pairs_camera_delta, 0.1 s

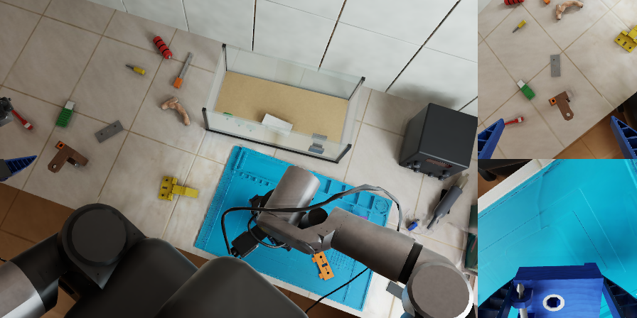R 71 164 974, -7 32 95, -62 -76 20, 78. L -418 -45 755, 30 -13 95, 52 85 -5, 102. Camera 1055, 0 -27 -96

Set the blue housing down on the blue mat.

R: position x=+22 y=+1 z=-6 rotation rx=-1.4 ry=+4.5 rz=+14.9 grip=-41 | L: position x=+0 y=+0 z=+0 rotation rx=+0.0 ry=+0.0 rz=-0.1
